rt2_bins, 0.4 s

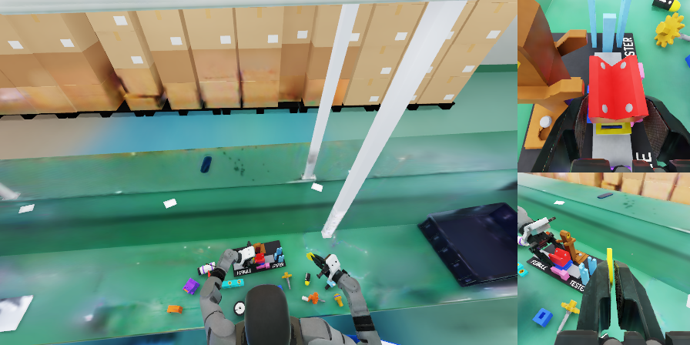R 259 -218 229, 79 56 -24, 58 -82 0, 4. L 325 12 53, 6 -81 -58, -100 -9 1, 46. Camera -47 25 1129, 66 -4 -75, -7 -100 -1

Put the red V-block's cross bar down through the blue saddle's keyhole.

0 135 156 110 162 156 94 255 126 146 140 128 128 128 116
